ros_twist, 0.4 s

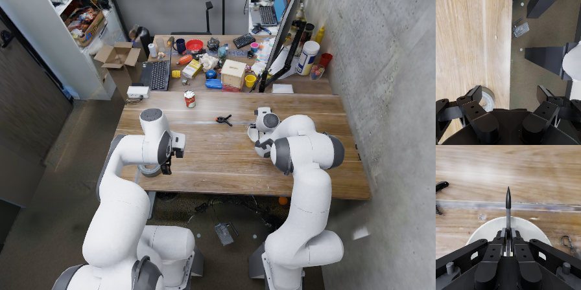R 692 -176 75, 51 2 -86, 5 -100 1, 7. L 325 257 301, -3 1 -100, -100 -1 3, 85. Camera -115 19 1195, 52 3 -86, 3 -100 -2

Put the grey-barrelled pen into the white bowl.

right_twist: {linear: {x: -0.003, y: 0.000, z: 0.005}, angular: {x: 0.01, y: 0.00, z: -0.01}}
right_gripper: {position: 0.022}
left_twist: {linear: {x: 0.000, y: 0.000, z: 0.000}, angular: {x: 0.00, y: 0.00, z: 0.00}}
left_gripper: {position: 0.085}
